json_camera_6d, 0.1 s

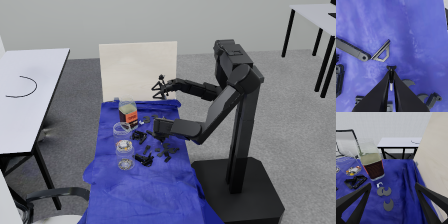R -95 -127 2090, -93 34 10, -12 -56 82, 99. L -35 176 1951, 6 62 78, 98 11 -16, 9. Camera 1260, 0 -83 -56
{"right": {"position": [-0.095, -0.127, 2.090], "rotation": [-0.335, -0.753, -0.567, -0.117, -0.563, 0.818], "gripper": 0.099}, "left": {"position": [-0.035, 0.176, 1.951], "rotation": [0.179, -0.778, 0.602, 0.982, 0.106, -0.156], "gripper": 0.009}}

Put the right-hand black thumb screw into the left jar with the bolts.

{"right": {"position": [-0.096, -0.130, 2.089], "rotation": [-0.335, -0.753, -0.567, -0.117, -0.563, 0.818], "gripper": 0.099}, "left": {"position": [-0.036, 0.160, 1.939], "rotation": [0.184, -0.781, 0.597, 0.981, 0.109, -0.160], "gripper": 0.000}}
